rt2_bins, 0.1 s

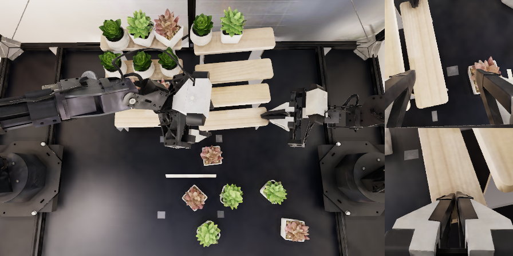R 168 -209 67, 11 86 -49, 99 -14 -1, 0. L 128 -41 184, -5 -70 -71, -99 11 -4, 57. Camera -4 -4 713, 21 0 -98, 0 -100 0

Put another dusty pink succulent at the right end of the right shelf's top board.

0 128 128 128 128 128 128 255 115 134 120 121 131 109 0
